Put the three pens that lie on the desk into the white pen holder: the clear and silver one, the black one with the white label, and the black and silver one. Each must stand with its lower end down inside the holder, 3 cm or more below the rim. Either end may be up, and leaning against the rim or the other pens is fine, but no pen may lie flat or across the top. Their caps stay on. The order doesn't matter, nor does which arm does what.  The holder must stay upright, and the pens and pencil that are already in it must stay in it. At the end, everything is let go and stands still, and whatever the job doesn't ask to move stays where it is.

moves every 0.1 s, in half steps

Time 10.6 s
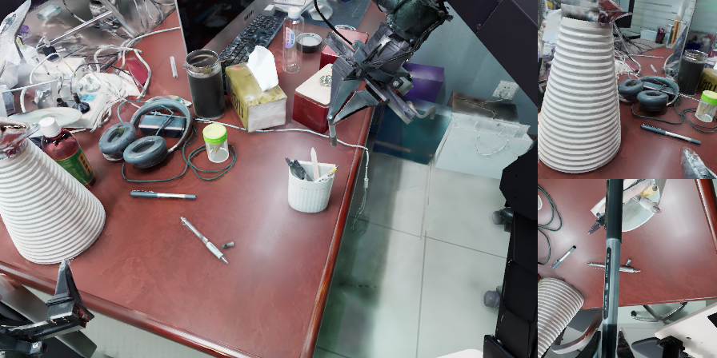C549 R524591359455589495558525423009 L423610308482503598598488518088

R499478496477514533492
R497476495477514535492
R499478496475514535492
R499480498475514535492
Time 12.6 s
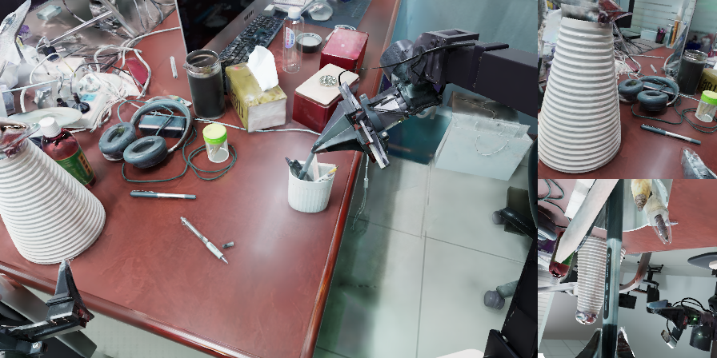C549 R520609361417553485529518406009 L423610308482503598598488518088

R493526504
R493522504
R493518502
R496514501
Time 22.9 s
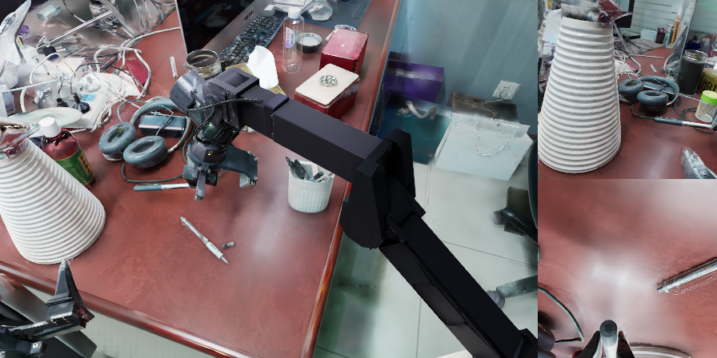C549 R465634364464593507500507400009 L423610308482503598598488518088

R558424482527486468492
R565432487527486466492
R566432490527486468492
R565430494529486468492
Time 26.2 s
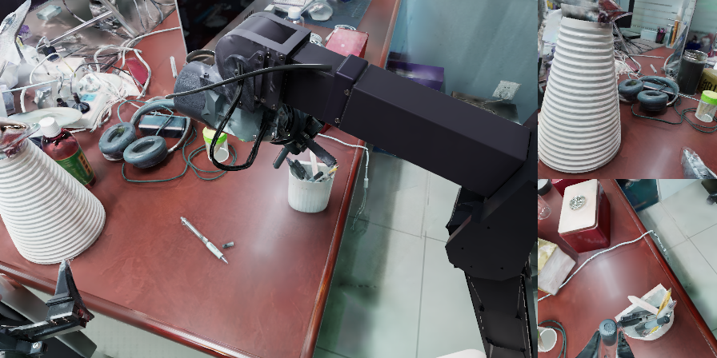C549 R513590358538563568568530433009 L423610308482503598598488518088

R540466512507478463492
R528490513505480470492
R515510514504484476492
R503530511503492486492
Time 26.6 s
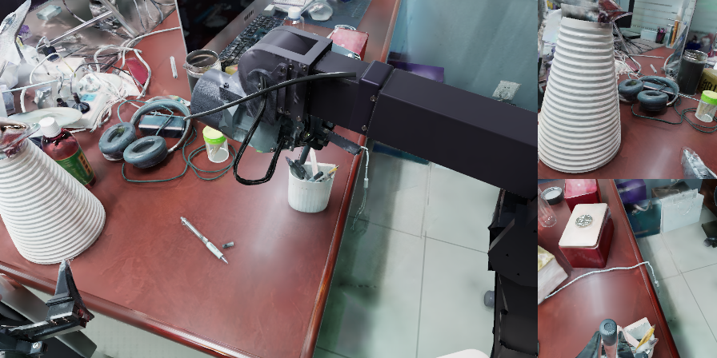C549 R519589359541552575582515445009 L423610308482503598598488518088

R498538508501496494492
R494540507
R494538507
R494540507
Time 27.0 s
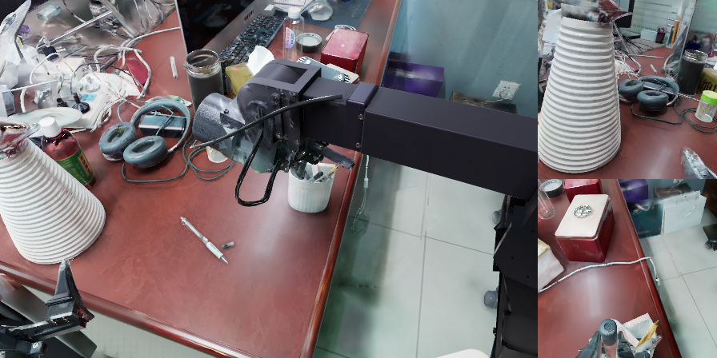C549 R518597360541551576583514446009 L423610308482503598598488518088

R494542507
R494548507
R494554507
R495538505
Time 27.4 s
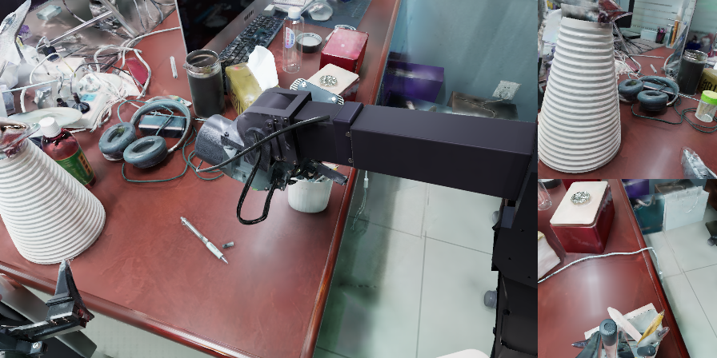C549 R517605361541551576583514446009 L423610308482503598598488518088

R495532505
R497532505
R497536505
R497530503
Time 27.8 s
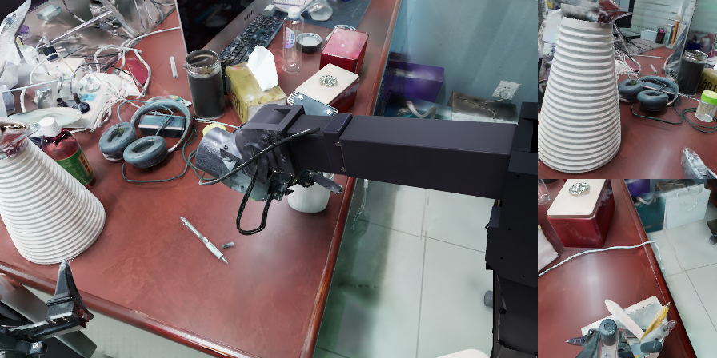C549 R516610361541551576583514446009 L423610308482503598598488518088

R497524503
R497522503
R497522503
R498522501
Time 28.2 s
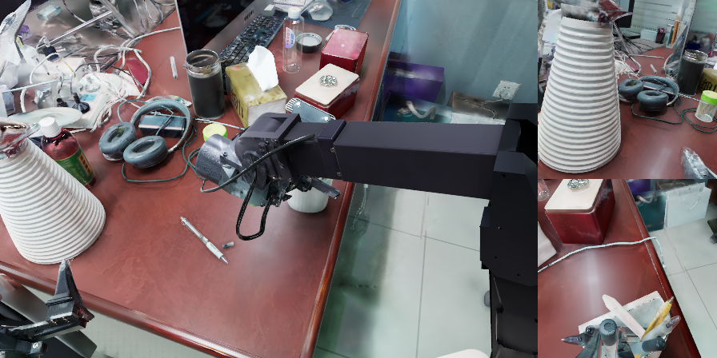C549 R516613362541551576583514446009 L423610308482503598598488518088

R498522501
R498518501
R498512501500502500516
R500508500500502500516
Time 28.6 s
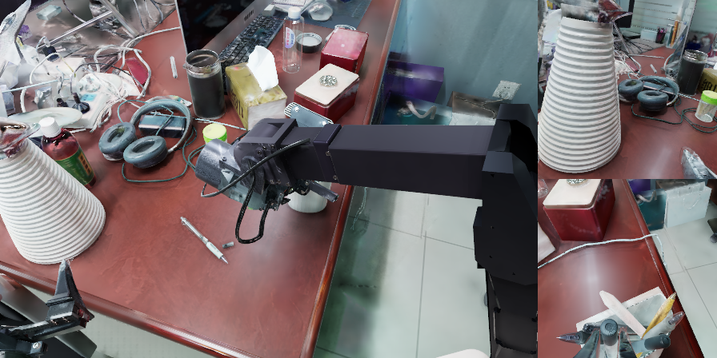C549 R515615362541550576583514446017 L423610308482503598598488518088

R500506500500500500513
R502504500
R502504500
hold
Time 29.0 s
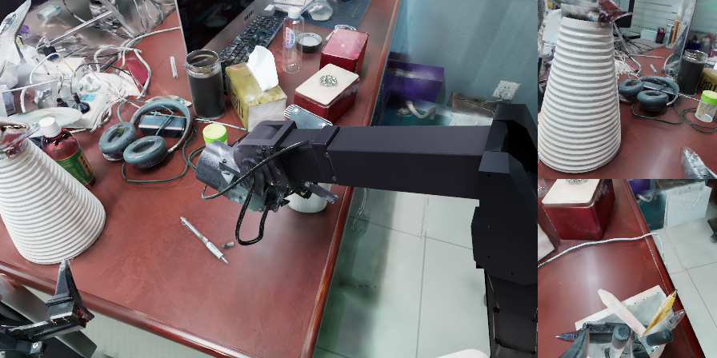C549 R515616362541550576583514446024 L423610308482503598598488518088

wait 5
R499478489500502500500 L502494507493498496492
R497456479500504500500 L507488512486496490492
R524448485498514500540 L510488517481494487488
R553456495498520500540 L509498521477492486491
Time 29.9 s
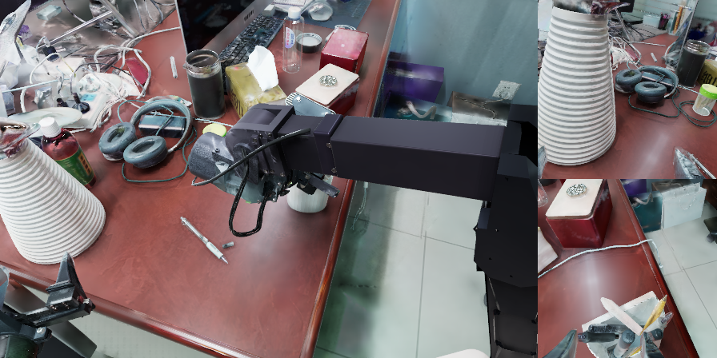C549 R517608360544550574580515442047 L425609311482514597597485521076

R565464504499524498540 L507508520476492488495
R569472511498522500531 L509508521476492488491
R573476514498522500519 L513506522476492488492
R576480517498522500507 L515508524476492488495
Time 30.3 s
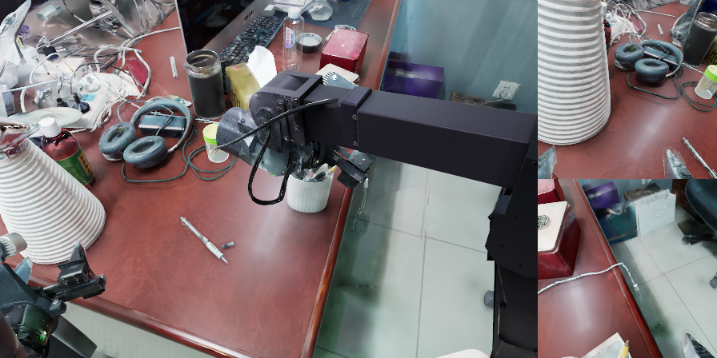C549 R530602363554550567571515431087 L428611315481532593595482526066

R549490508498514500500 L507506514485492492500
R547492510498514500500 L509506515484492492491
R558492515498516500500 L515506522480492491492
R575488521498520500500 L520508528476492488495
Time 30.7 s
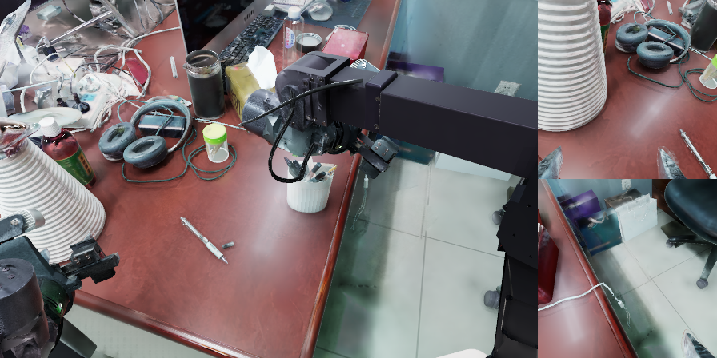C549 R541600366561550561563516424087 L431612319480544587593481531058

R550492513498514500500 L509508515485494492500
R547494512496512499500 L509508515485494492491
R558494515496514499500 L515508522480492491492
R575490521496518499500 L520510528476492488495
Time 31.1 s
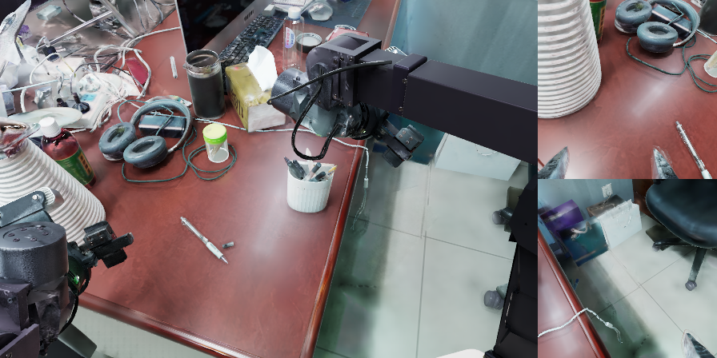C549 R552598369567550554555516418087 L435614324480556580591480536051

R548494514498512500500 L511508515484492492500
R544496513498512500500 L511510515484494492491
R555492518498514500500 L517510523480494491492
R573490522498518500500 L522512528476492488495
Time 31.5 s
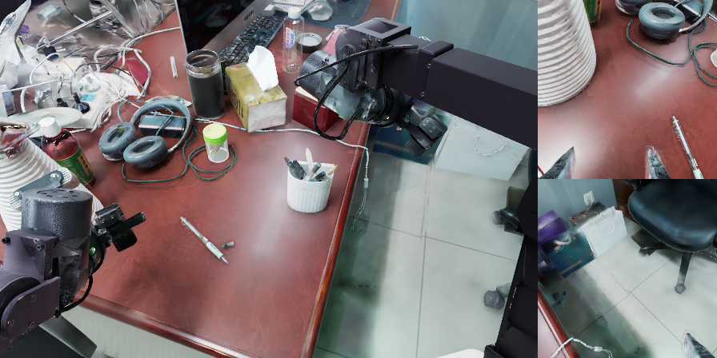C549 R561597372572550548548515413087 L437616328481565574589480541043

R546492516498512500500 L515510514484494492500
R544492515498512500500 L515510514482494491491
R555492518498514500500 L519512521478494490492
R569496521496516499500 L522514526474494489495
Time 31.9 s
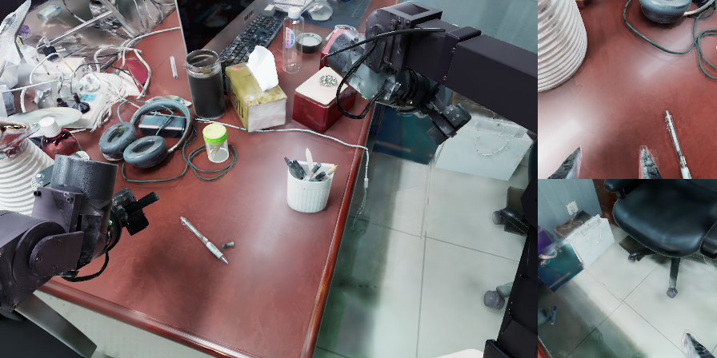C549 R574594375577550540537516409087 L441618333483576562586480548035

R569494521496516499500 L526520527468492486493
R566494525496516499500 L533522533463490484493
R541500516496510499500 L537526534459490484500
R515504506 L536528530459490484500
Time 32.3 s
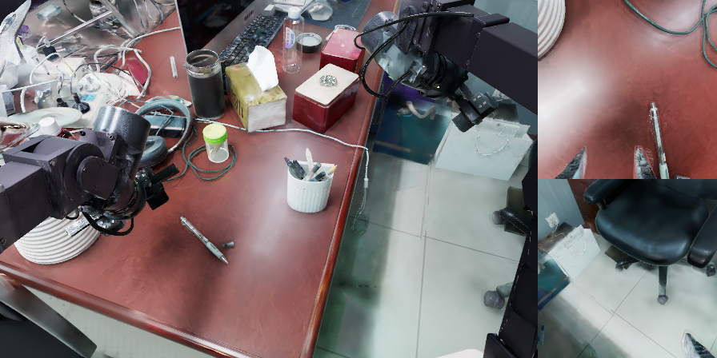C549 R585593379580550532528515405087 L447622341487588546582483555029

R498504501 L536526528459490484500
R496504501 L534526527459488484500
R498504501 L532524527457488483500
R498504501 L530524522459490484500
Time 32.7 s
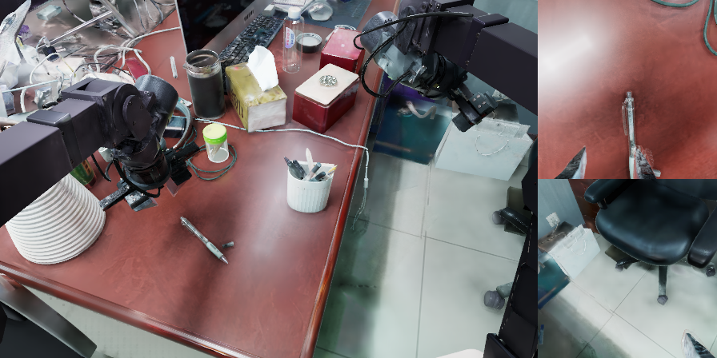C549 R585593379580550532529515405087 L456627350497598520576489564029

R498504501 L517516506469492490500
R498504501 L513514497473494491500
L512512501475494492500
L514516501475494492500
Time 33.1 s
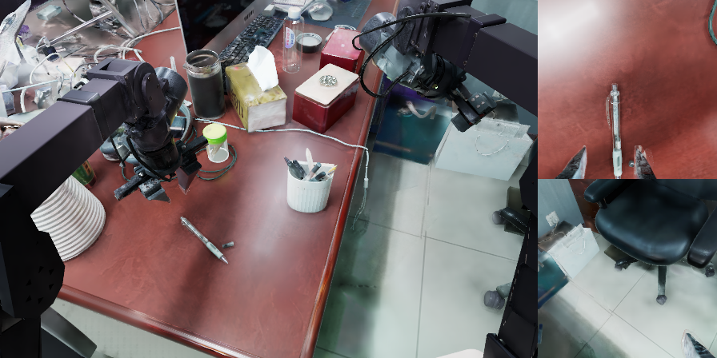C549 R584593379580550532529514405087 L459631353503600505573494568029

L506510493483496496500
L503508488486496497500
L502506492490496498500
L502512492490496498500
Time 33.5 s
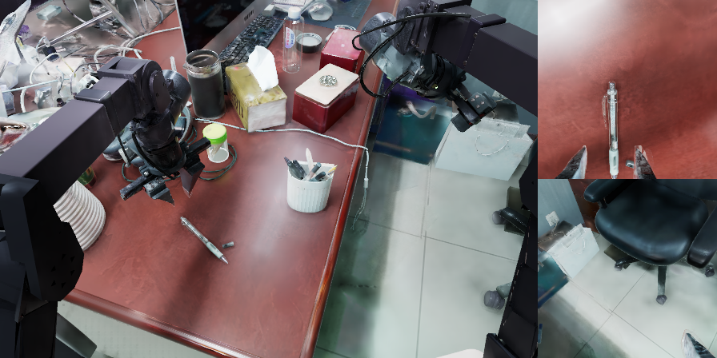C549 R584593379580550532529514405087 L460633354505600499572497569029

L500512492490498498500
L501510494490498498500
L501510494490498498500
L500506492492498500500
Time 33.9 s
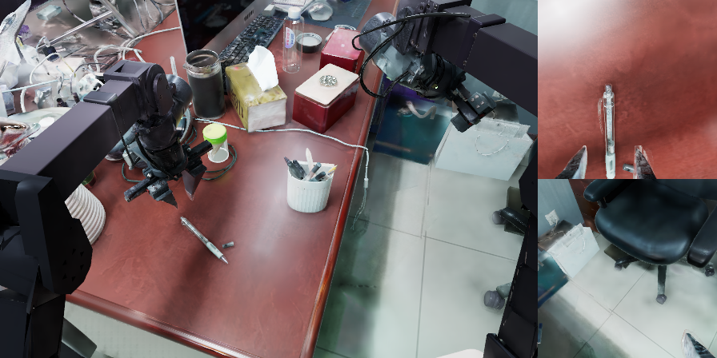C549 R584593379580550532529514405087 L461636354507600495571499570029

L499500489494498500500
L496496491
L496496491
L498496491
L498496491
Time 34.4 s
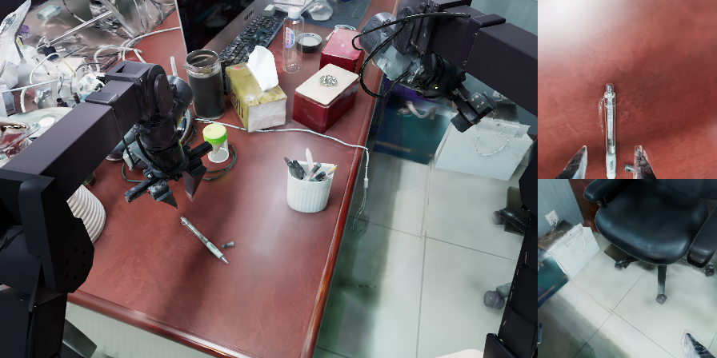C549 R584593379580550532529514405087 L461636354507600494571499571029

L498496493
L499498498
hold
hold
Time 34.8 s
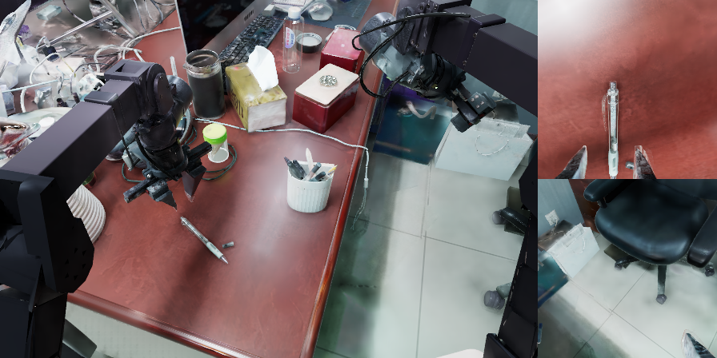C549 R584593379580550532529514405087 L461636353507600493571500571029

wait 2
L499524498
L497546497
L500536502
L500524506
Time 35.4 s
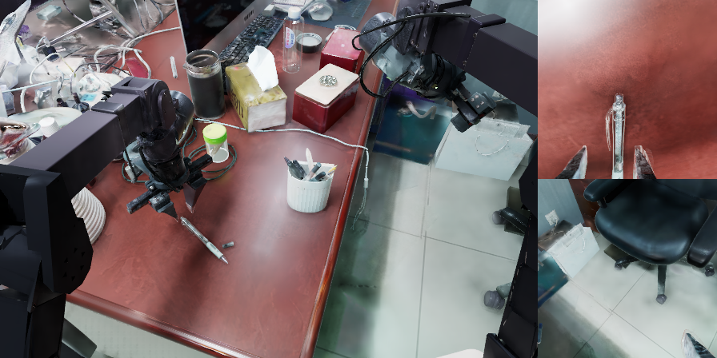C549 R584593379580550532529514405087 L460643352506599491570502571029

L501526504
L500530502
L499518504
L499514504
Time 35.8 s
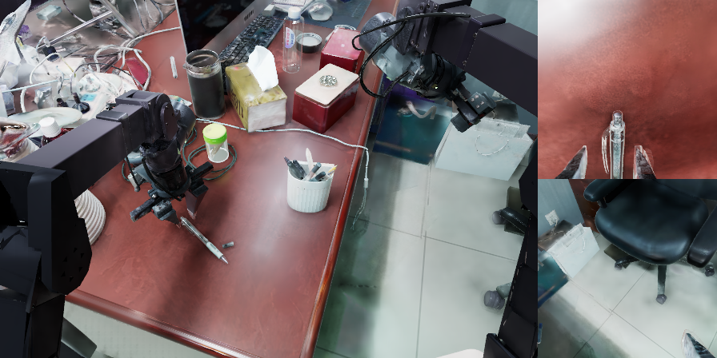C549 R584593379580550532529514405087 L460648352506599492570501571029

L501514502
L501514502
L500512502502500500500
L500512502
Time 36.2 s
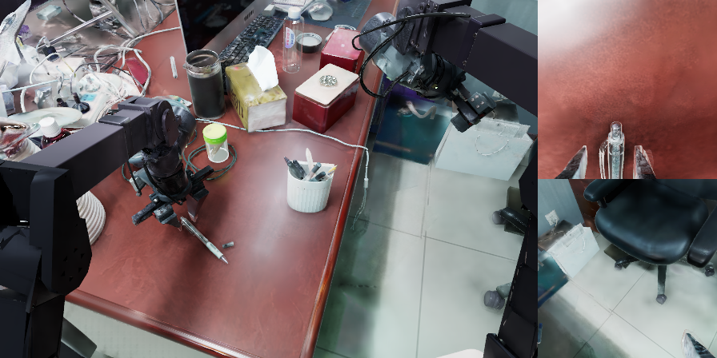C549 R584593379580550532529514405087 L460650352507599492570501571029

L500514502
L500516502
L500512500500500500471
L500508500500500500471
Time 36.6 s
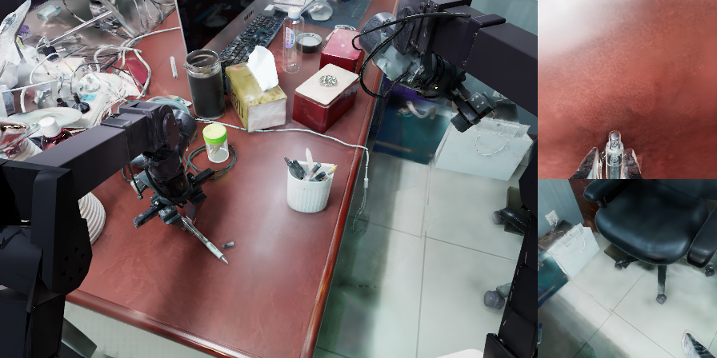C549 R584593379580550532529514405087 L460652352507599492570501571014

L500504500500500500485
L500504500502500500489
L500504500500500500489
L500504502500500500489
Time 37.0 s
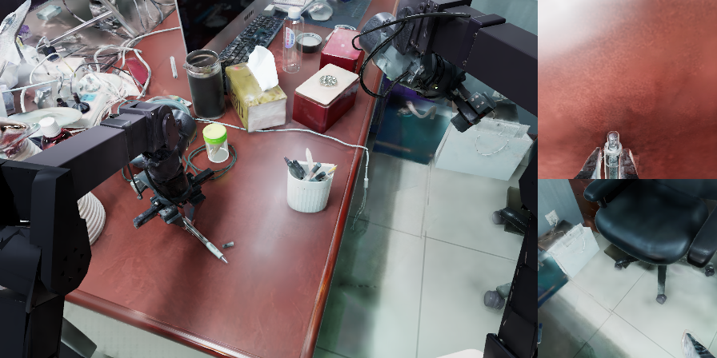C549 R584593379580550532529514405087 L460652352507600493570500571012

L500504502
L500504500
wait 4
L501474502
L503446503504500501490
L516408502513506505490
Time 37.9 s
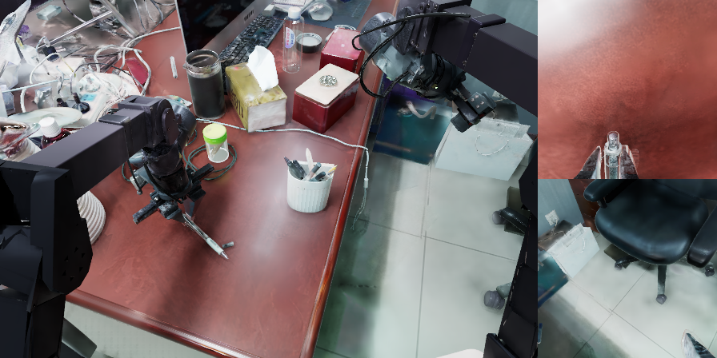C549 R584593379580550532529514405087 L461648353507600494570500571012

L531384500521512507490
L548384500532518510490
L552400497536520513490
L557414496538522514490
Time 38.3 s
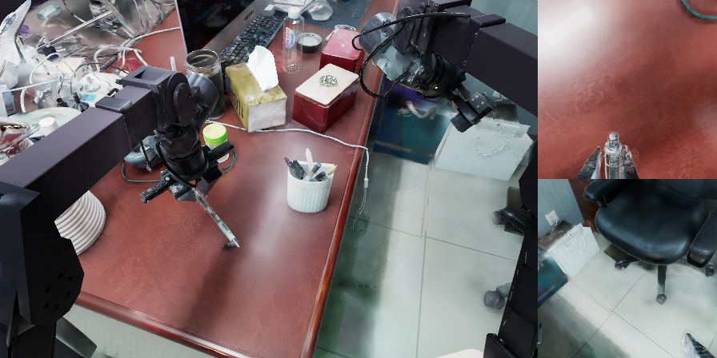C549 R584593379580550532529514405087 L471630353501599512578492561012

L558418498540522514490
L558422500540520512490
L557424502540520512490
L558426500542520513490
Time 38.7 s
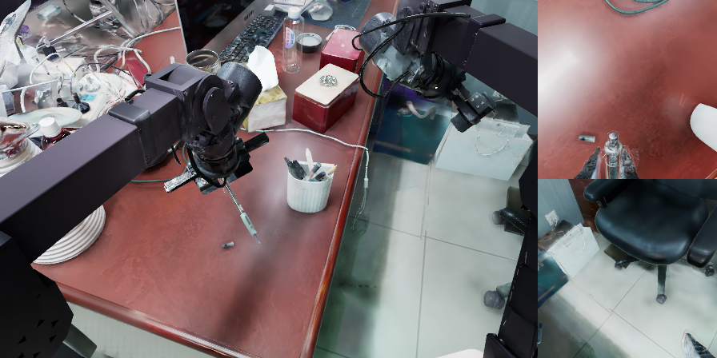C549 R584593379580550532529514405087 L483619352497594535587485547012

L560428500542520513490
L562426501542520513490
L559424502542520513490
L556426500542520513490
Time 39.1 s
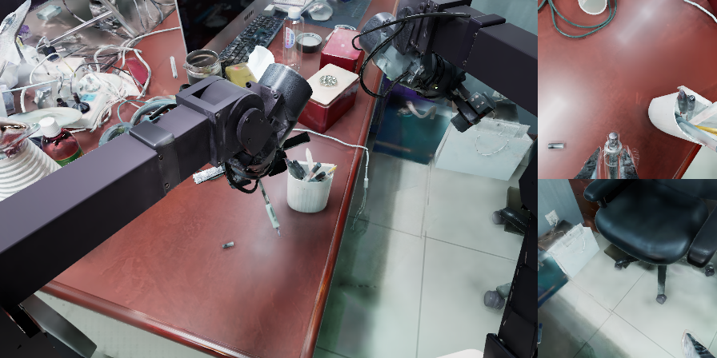C549 R584593379580550532529514405087 L494610352497584554593482532012

L553426501540520512490
L545434501534516511490
L537442501531512508490
L516458502521506505490
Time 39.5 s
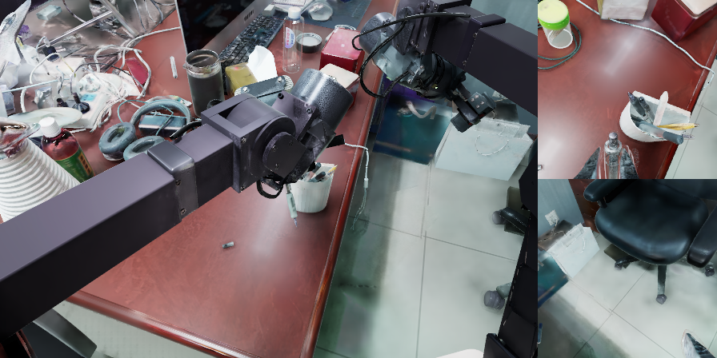C549 R584593379580550532529514405087 L505601351500571571597484516012

L501468502512502503490
L496476501506500500490
L494478500
L494478500
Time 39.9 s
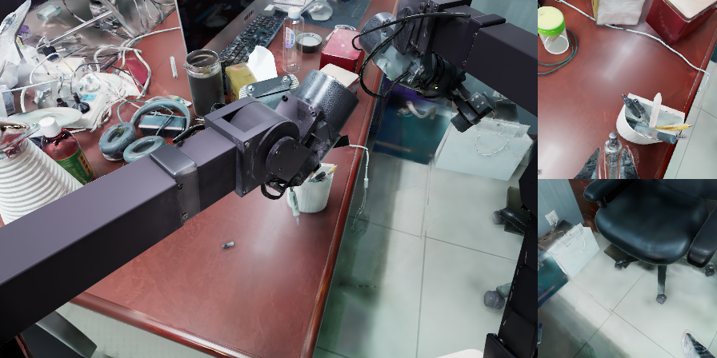C549 R584593379580550532529514405087 L505600351500569572598484515012

L494478500
L496484501
L498492501
L500494500
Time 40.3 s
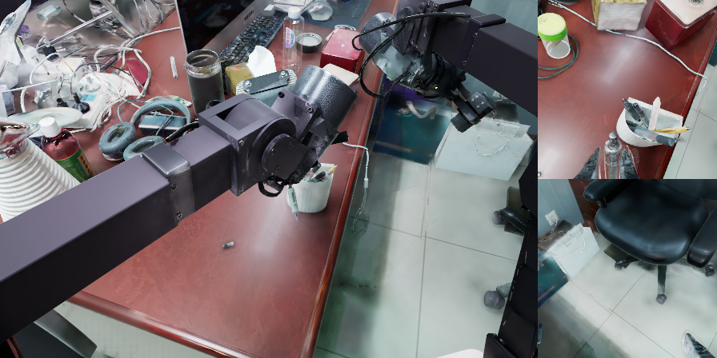C549 R584593379580550532529514405087 L505598351500568573597484515012

L500496500
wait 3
L505494503508504502490
L511488507515508506490
L516484510525514508490
L524482512531520510490
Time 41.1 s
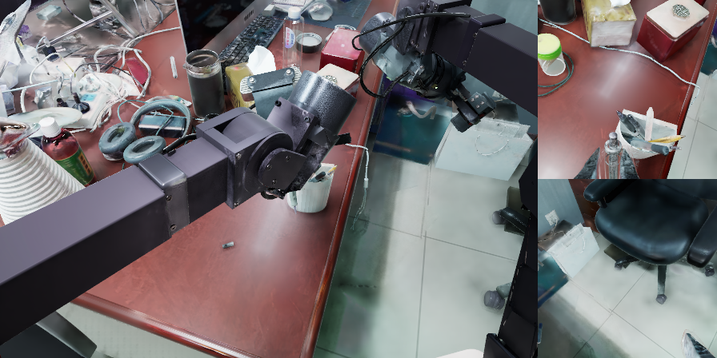C549 R584593379580550532529514405087 L506596353502560580599486508012

L527478515536524511490
L529474517538524512490
L529472516539524510490
L529472516539524510490
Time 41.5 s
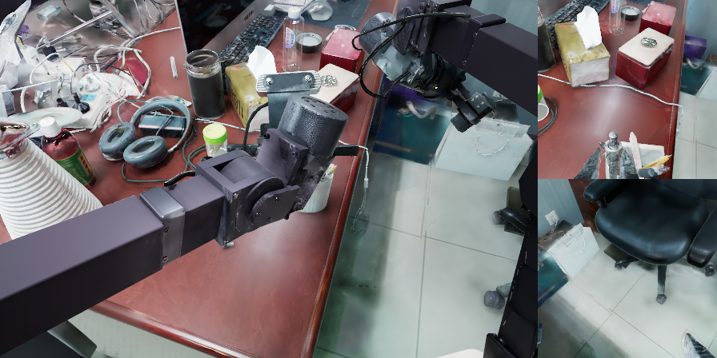C549 R584593379580550532529514405087 L510593355510543590599492493012

L530472514539524510490
L532474512536526511490
L530476512536526511490
L529478509539526510490
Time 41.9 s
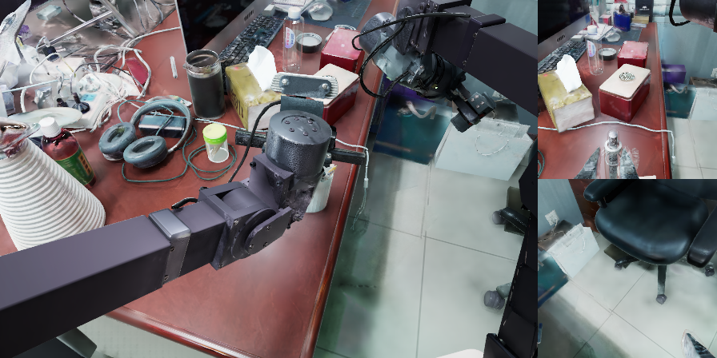C549 R584593379580550532529514405087 L515588358522520595597503477012

L525488508537526509490
L525496506534524511490
L521514505529520509490
L517528504523516508490
